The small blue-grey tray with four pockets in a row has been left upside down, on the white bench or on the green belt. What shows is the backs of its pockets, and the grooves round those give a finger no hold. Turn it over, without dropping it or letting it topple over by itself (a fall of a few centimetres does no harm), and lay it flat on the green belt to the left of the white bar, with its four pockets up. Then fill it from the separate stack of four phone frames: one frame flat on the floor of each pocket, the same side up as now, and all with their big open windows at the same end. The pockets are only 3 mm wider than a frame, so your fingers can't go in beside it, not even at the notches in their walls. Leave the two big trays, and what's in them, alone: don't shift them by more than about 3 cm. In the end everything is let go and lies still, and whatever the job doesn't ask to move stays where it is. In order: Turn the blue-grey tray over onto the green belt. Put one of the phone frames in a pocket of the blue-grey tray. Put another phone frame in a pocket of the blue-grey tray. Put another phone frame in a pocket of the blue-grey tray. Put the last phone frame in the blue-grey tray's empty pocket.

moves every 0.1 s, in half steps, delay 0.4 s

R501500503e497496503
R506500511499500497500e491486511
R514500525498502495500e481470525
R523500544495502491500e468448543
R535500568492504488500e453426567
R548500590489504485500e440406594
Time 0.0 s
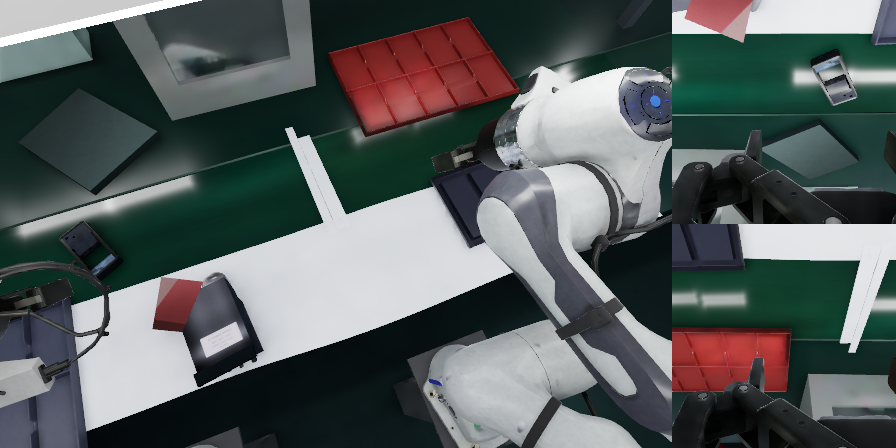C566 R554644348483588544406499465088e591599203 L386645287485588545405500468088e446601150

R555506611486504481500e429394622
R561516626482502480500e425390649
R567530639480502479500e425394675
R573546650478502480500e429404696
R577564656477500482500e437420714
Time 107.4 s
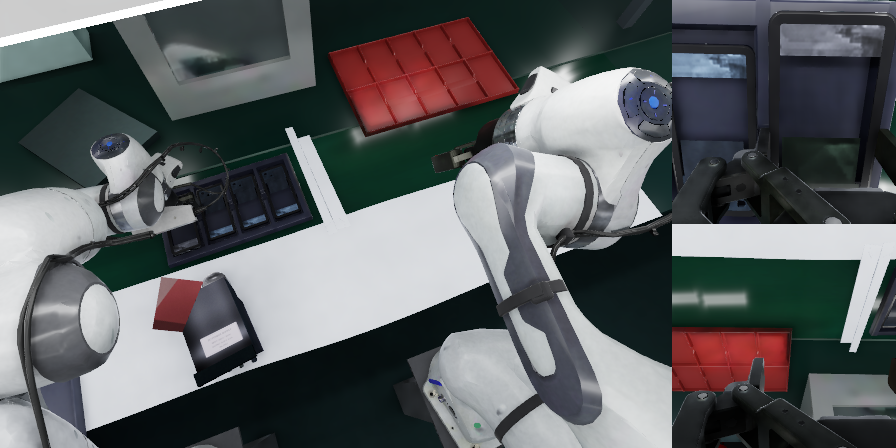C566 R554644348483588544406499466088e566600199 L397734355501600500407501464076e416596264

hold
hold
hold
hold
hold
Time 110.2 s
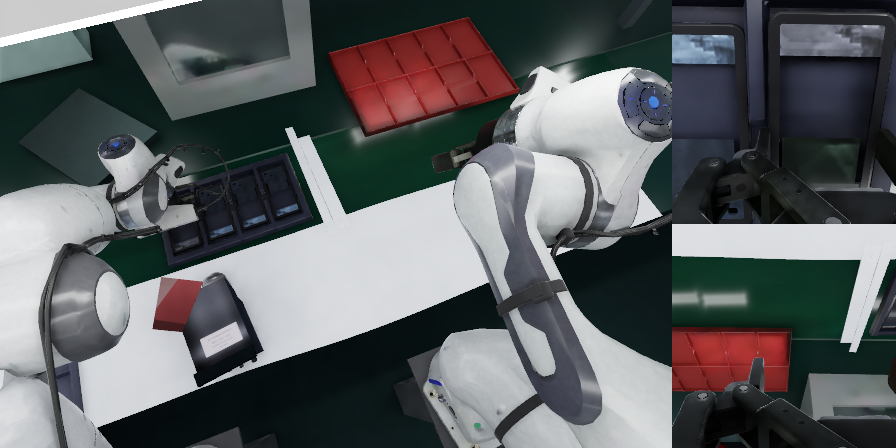C566 R554644348483588544406499466088e566600199 L395739358500600499407500464076e415601268

hold
hold
L500500500500498500514
L500500500500498500512
L500500500500498500512
L500500500500498500507
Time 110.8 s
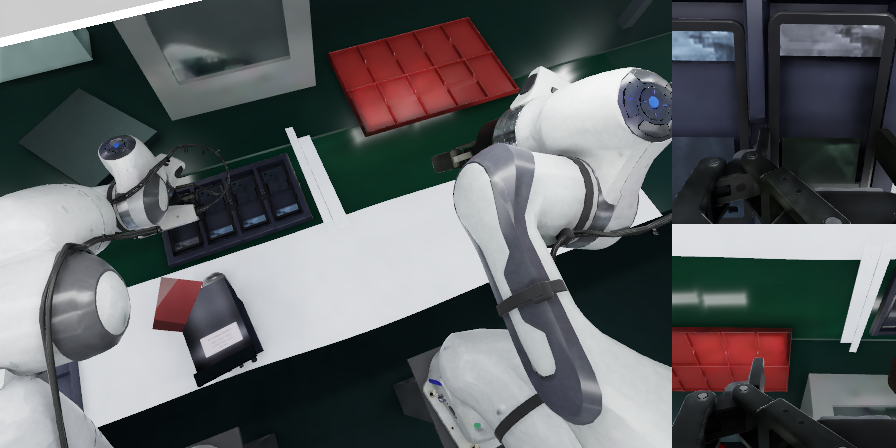C566 R554644348483588544406499466088e566600199 L395739359500600500407500464076e415601269

hold
hold
hold
hold
hold
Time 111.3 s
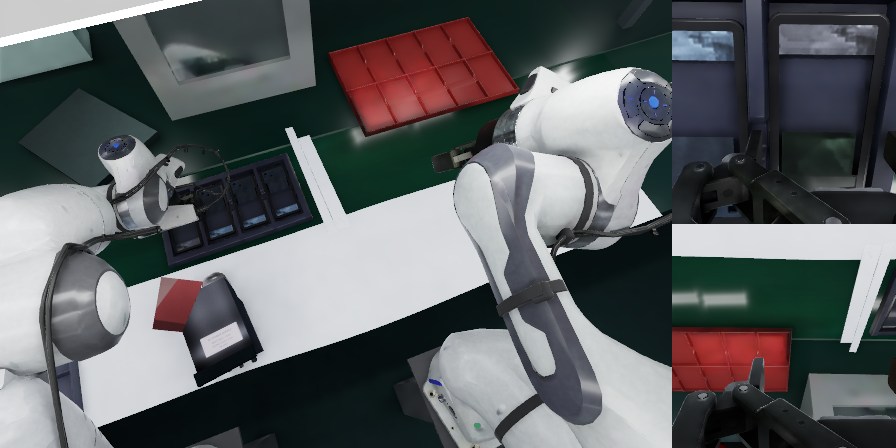C566 R554644348483588544406499466088e566600199 L395739359500600500407500464088e415601269

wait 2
L503460499
L505420498
L519386495
L534362486
L557358476
L576366468
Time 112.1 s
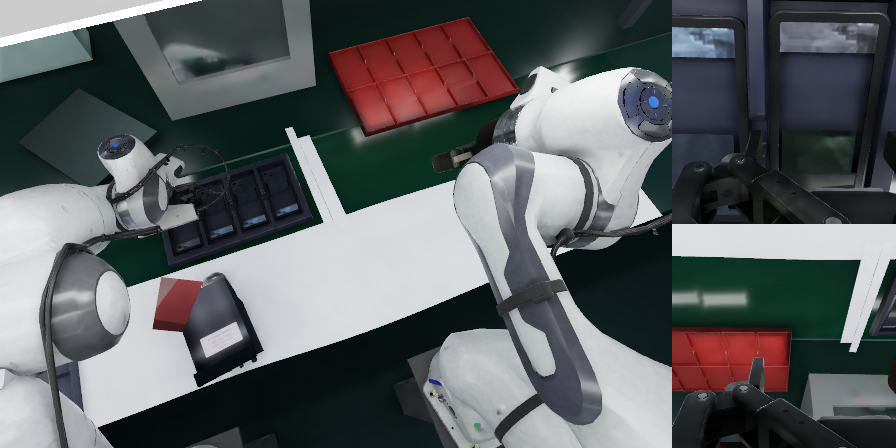C566 R554644348483588544406499466088e566600199 L395737360500600501407500464088e416599267

L587378460
L592388455
L588392454
L584392452
L558424459
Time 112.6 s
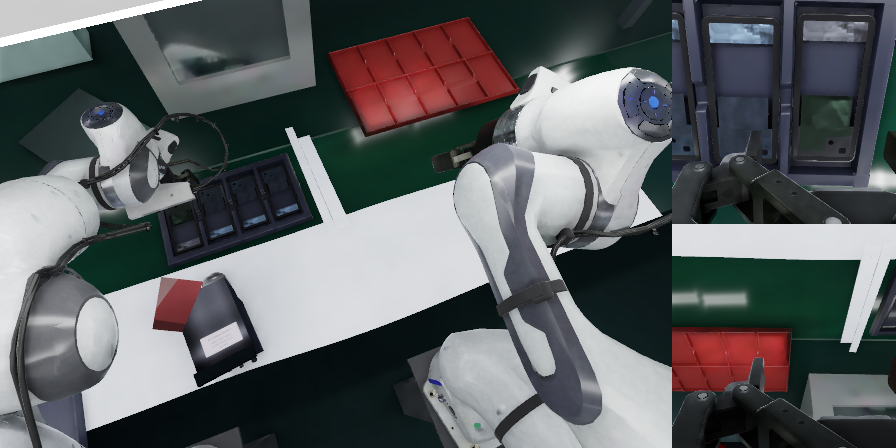C566 R554644348483588544406499466088e566600199 L403714361501600501407501463088e419591258

L530454463
L509482467
L501498470
L500500474
L499496476
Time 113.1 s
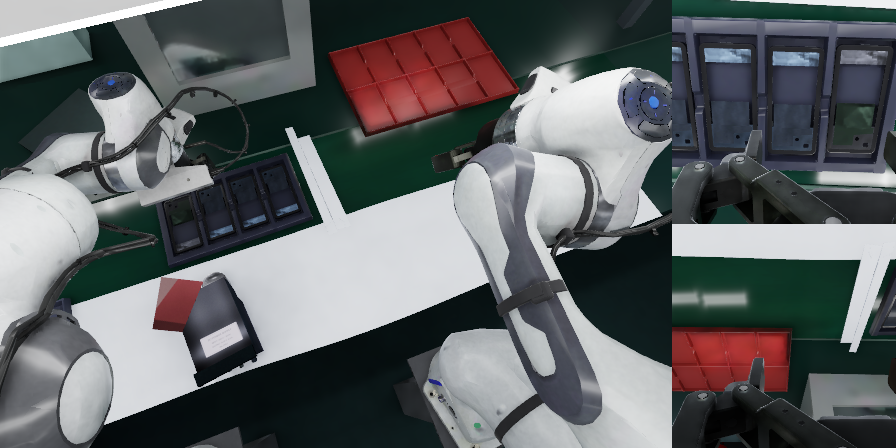C566 R554644348483588544406499466088e566600199 L417697358501600502407502463088e424584249

L499492480
L500490485
L500490489
L502494494
hold
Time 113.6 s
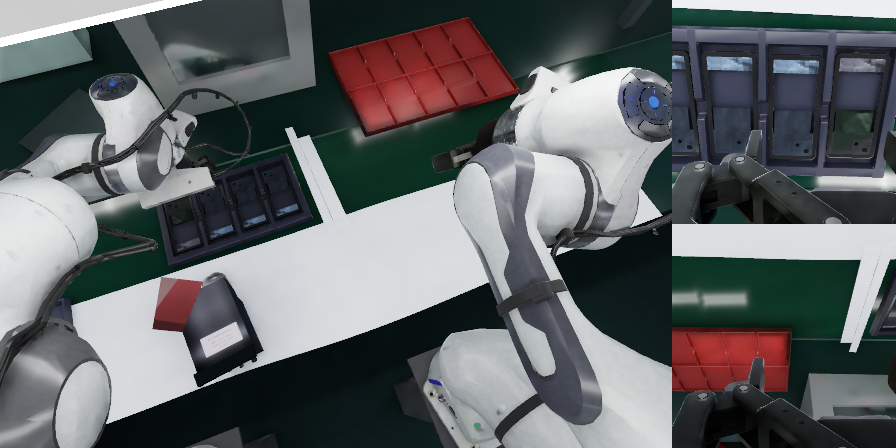C566 R554644348483588544406499466088e566600199 L417698356501600500407501463088e424583247

hold
L503504503
L501504503
L500504504
L500502504
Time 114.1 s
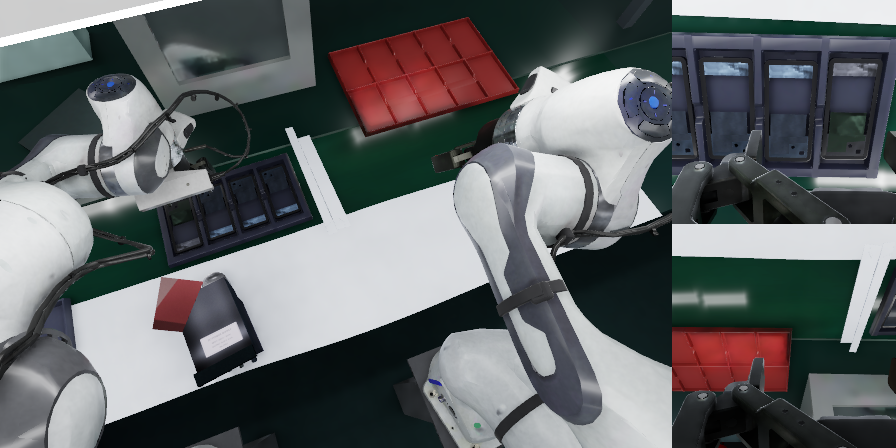C566 R554644348483588544406499466088e566600199 L417696354500600500407500464088e425582245

L500502504
L500502504
L500502504
L499502504
L499502504
L499502504
L499502504
L499502504
L499502504
L500502504
L500502504
L500500504
L500500506
L500498504
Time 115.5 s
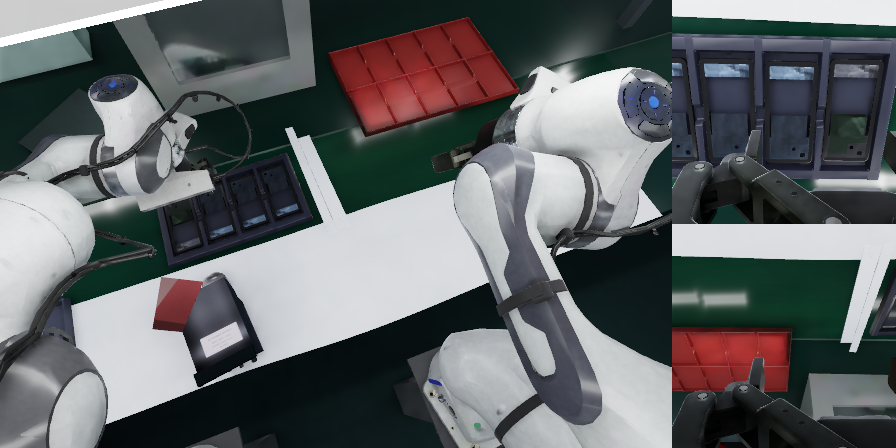C566 R554644348483588544406499466088e566600199 L417697354500600500407500464088e425582245

done
